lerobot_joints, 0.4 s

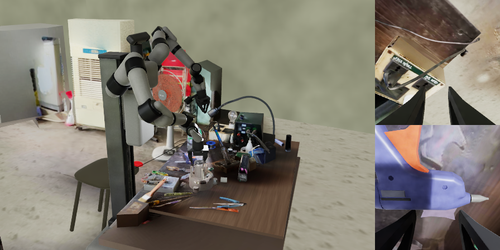R joints -47 32 -87 -112 -21 56 -56, 313 -28 12, 0 0 -100, 94 35 0, 49. L joints -56 114 -82 -128 -52 -25 -35, 210 398 153, 13 11 -99, -64 77 0, 26. Camera 830 -1591 823, -32 88 -34, 94 34 0
{"right_j1.pos": -46.7, "right_j2.pos": 32.2, "right_j3.pos": -87.2, "right_j4.pos": -112.4, "right_j5.pos": -21.4, "right_j6.pos": 56.4, "right_j7.pos": -55.9, "right_grip.pos": 55, "left_j1.pos": -56.1, "left_j2.pos": 114.5, "left_j3.pos": -81.9, "left_j4.pos": -127.5, "left_j5.pos": -52.1, "left_j6.pos": -24.7, "left_j7.pos": -35.1, "left_grip.pos": 29}

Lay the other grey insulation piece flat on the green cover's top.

{"right_j1.pos": -46.7, "right_j2.pos": 32.2, "right_j3.pos": -87.2, "right_j4.pos": -112.4, "right_j5.pos": -21.6, "right_j6.pos": 56.4, "right_j7.pos": -55.5, "right_grip.pos": 38, "left_j1.pos": -56.1, "left_j2.pos": 114.5, "left_j3.pos": -81.9, "left_j4.pos": -127.5, "left_j5.pos": -52.1, "left_j6.pos": -24.7, "left_j7.pos": -35.1, "left_grip.pos": 28}
